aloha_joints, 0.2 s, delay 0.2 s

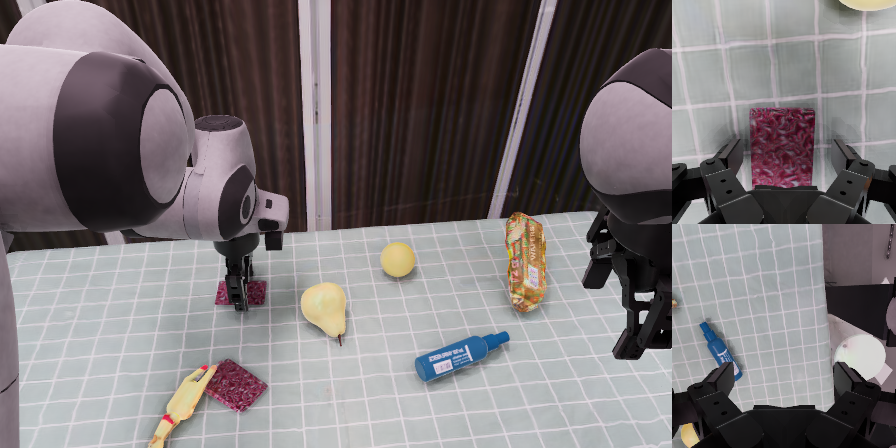R joints 0 -41 0 -155 1 113 46, 324 -248 294, -1 2 -100, -100 3 1, 85. L joints -5 35 -1 -111 1 146 38, 615 189 18, -1 0 -100, -100 -2 1, 75. Camera -32 27 718, 76 0 -65, 0 -100 0
[-0.085, 0.611, -0.015, -1.934, 0.012, 2.540, 0.661, 0.88, -0.001, -0.722, -0.008, -2.700, 0.019, 1.970, 0.802, 1.00]

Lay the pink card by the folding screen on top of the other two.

[-0.082, 0.625, -0.017, -1.925, 0.012, 2.551, 0.667, 0.88, -0.001, -0.722, -0.008, -2.700, 0.019, 1.970, 0.802, 1.00]
